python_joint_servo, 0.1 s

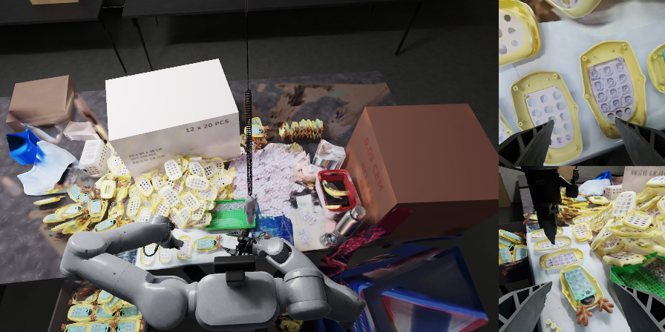R joints -97 -50 52 -117 18 15 23, 284 58 133, 34 86 -39, 93 -37 -3, 57. L joints 154 28 -108 -111 -118 35 20, 288 309 58, 1 -2 -100, -27 -96 2, 56. Camera -126 -27 1407, 53 -3 -85, -5 -100 0
right.servo_j([-1.701, -0.864, 0.906, -2.043, 0.312, 0.269, 0.404])
right.gripper.move(0.057)
left.servo_j([2.682, 0.489, -1.891, -1.938, -2.068, 0.613, 0.358])
left.gripper.move(0.056)

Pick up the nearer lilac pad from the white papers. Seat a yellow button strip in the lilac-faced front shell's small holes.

right.servo_j([-1.786, -0.814, 0.972, -2.070, 0.343, 0.256, 0.351])
left.servo_j([2.705, 0.541, -1.914, -1.952, -2.025, 0.616, 0.332])
left.gripper.move(0.044)
